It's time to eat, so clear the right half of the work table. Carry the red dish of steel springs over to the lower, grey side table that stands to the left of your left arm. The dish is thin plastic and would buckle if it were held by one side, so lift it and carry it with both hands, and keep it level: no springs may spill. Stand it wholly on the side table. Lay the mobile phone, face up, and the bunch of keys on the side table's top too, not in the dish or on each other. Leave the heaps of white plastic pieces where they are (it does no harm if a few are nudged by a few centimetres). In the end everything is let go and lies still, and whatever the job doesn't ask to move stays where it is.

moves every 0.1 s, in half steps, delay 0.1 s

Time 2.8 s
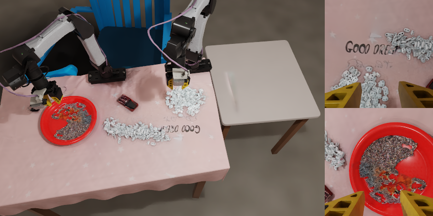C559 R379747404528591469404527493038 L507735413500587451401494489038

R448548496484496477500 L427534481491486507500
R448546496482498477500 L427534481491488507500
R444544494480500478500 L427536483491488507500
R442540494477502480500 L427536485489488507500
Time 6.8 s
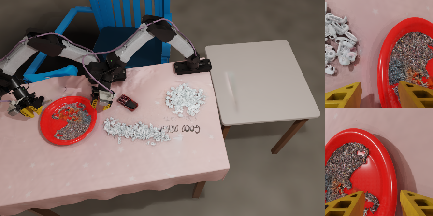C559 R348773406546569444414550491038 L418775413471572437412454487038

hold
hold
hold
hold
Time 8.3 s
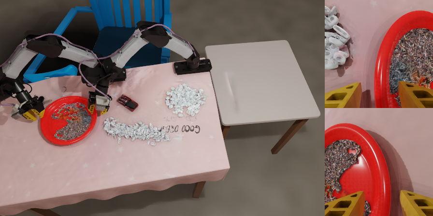C559 R348780405545570444413548491038 L414782410473572437412455487038

R512520497 L495510492
R512518497 L493510491
R512518497 L493510491
R514518499 L491508491
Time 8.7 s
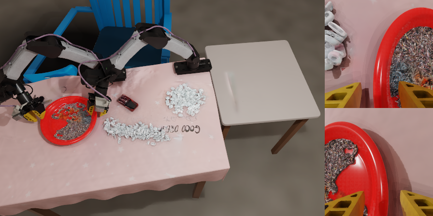C559 R349781404544570443413548491038 L412784410473572437412455487038

R514516499 L494508494
R514514499 L498504494
R512512499 L500500494
R514510499 L500500496
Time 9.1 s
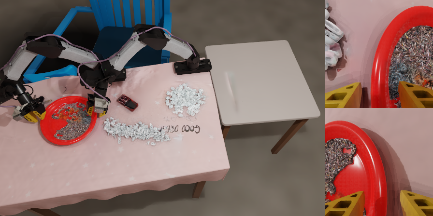C559 R349782404544570443412548491038 L411786409473572436412455487038

R514510501502502496495 L500500496502502502495
R512508501502502496495 L500500496502502502495
R506502498500502498491 L500500498502502502491
R498496498498500502491 L500502500502502500491
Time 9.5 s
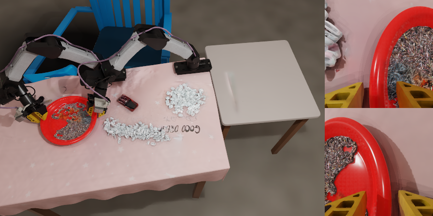C559 R351784404545570444414550492033 L411785409472572436412454487032

R498496498498500502491 L502502500502502500491
R498496498498500500491 L502502500502502500491
R500496500500500500491 L502502500500502500491
R500496500500500500491 L504502500500500500491
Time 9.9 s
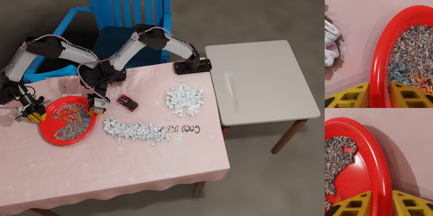C559 R350784404545570444413549492019 L411785409471572437412454488018

R502496500500500500492 L502500500500500500492
R502494500500500498493 L500498500500500500494
R502496500500500498495 L500498500500500500495
R504496500500500498495 L500498500500500500495
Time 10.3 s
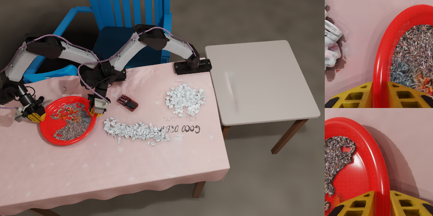C559 R350784404544570444413549492015 L411786409472572437412455488014

R504496500500500498506 L500498500500500500506
R502496500
R502496500
R502496500
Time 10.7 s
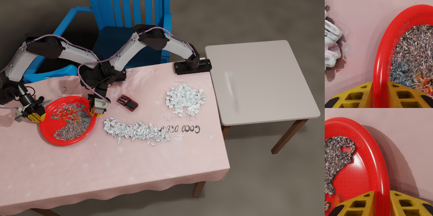C559 R350784404544570444413549492015 L411786409472572437412455488014

R502496500
R502496500
R502496502
R502496502
R504496500
R504498500
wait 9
R502498500500500498514 L500498500500500500514
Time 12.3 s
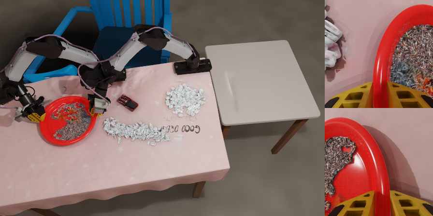C559 R350784404544570444413549492015 L411786409471572437412455488014

R502498500500500500511 L500498500500500500512
R498500500500500502506 L498498500500500502507
R490502495498500506500
R488502495497500508500
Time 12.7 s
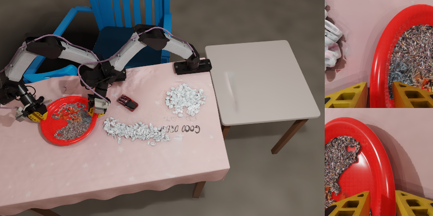C559 R352783405547569445415552493026 L411786409472572437412455488026

R488502495497500508500
R490508495497500508500 L498502500
R494512496498500506500 L496506500
R496512498498500506500 L494506500
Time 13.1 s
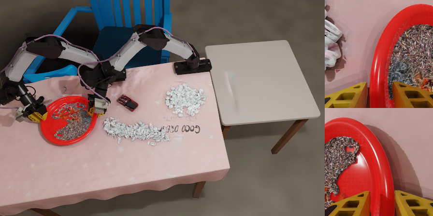C559 R352784405547569445415551492026 L411786409471572437412455488026

R494508500 L496508500
R494506500 L496508500
R492502497498500506495 L496508500500500500495
R492502497498500504495 L496508500500500500495
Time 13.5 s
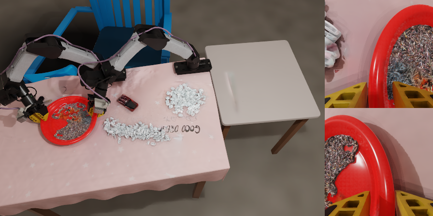C559 R352785405546569444415551492025 L411786409471572437412454488025

R492500497498500504491 L496508500500500500491
R492500499500500504491 L496508500500500500491
R496498500500500502491 L496506500500500500491
R498498502500500500492 L494504500500500502493
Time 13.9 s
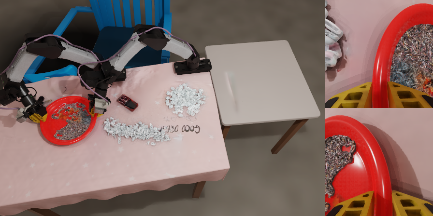C559 R351786404545569444414550492017 L411786409472573437412455488015

R498498502500500500495 L494504498498500502495
R500498502500500502495 L494504498498500502495
R500498502500500502506 L494504498500500502506
L496504498
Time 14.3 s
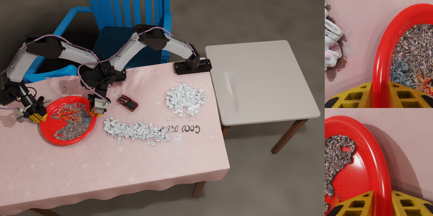C559 R351786404545569444414550492016 L411786409472573437412455488014

L496502498
L496502500
L496502500
L496502500
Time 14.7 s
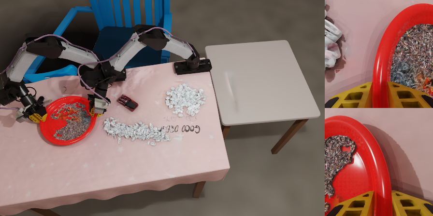C559 R351785404545569443413549492017 L411786409472572437412455488014

hold
hold
R504502502
R504504502
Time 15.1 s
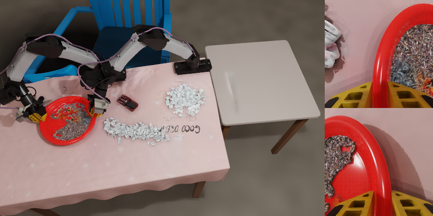C559 R351785404544569443413549492017 L411786409471572437412454488014

R504504502
R504502502
R504502502
R504502502
R504502502
R504502502
R504496502 L498496500
R504490502 L498490500
R506470502 L502470502
R508452503 L504450502
R520428503 L516428505
R534412505500498496500 L529406508498498500500
R558410506500496494500 L551396514
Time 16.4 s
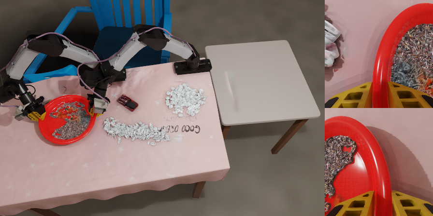C559 R351782404543571443412547492017 L411786409471573438412455487015

R576420508501496490500 L571398517
R594444509503494488500 L589420521498496498500
R600460507503494488500 L595436521
R602474508501494490500 L597452521496496500500
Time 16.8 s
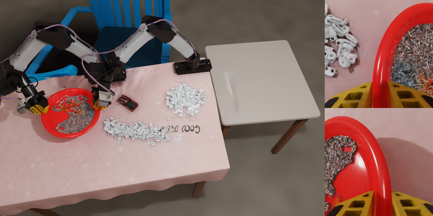C559 R360770407543571444412546491017 L420774412472573438412455486015

R602480506501496492500 L597460519496496502500
R598484503498496494500 L593466515494496504500
R596486501498496494500 L591470513494496504500
R594488501498496494500 L589470513494496504500
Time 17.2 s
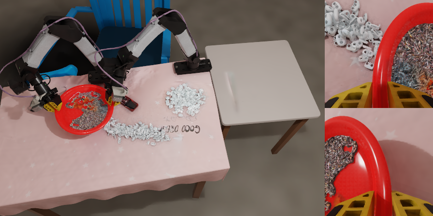C559 R376768409545571446413547489017 L436772416475574438412456483015

R592490501498498494500 L587470511494496506500
R594490499498498494500 L590470509494498506500
R592490499496498494500 L588470509492498505500
R592490497496498494500 L588470507492498505500
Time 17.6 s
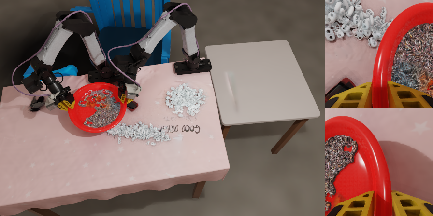C559 R391768411547572448413547487017 L450772420477575438412457480015

R590490497496498494500 L586472506492498505500
R591490495496498494500 L586472504492498505500
R591490495496498494500 L586472504491498507500
R591490495496500494500 L586474504491498507500
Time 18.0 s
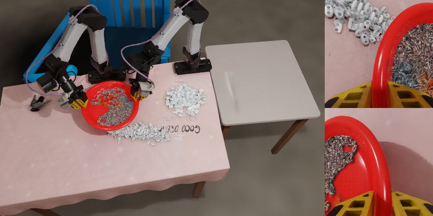C559 R405768413548572449413547485017 L465771422479575438412457479015

R589492495 L584474504491498507500
R589492495498500496500 L584474502491498507500
R587492492 L582476502491498507500
R587492492 L582476502489498507500
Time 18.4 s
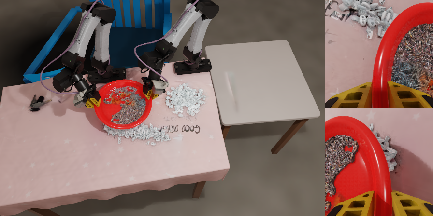C559 R420767414549571450413547483017 L480771424480576438412458477015

R587494492498500496500 L582476502490498505500
R587494490 L584476502490498505500
R589494489 L584476500490498505500
R589492489498502496500 L584476498488498505500
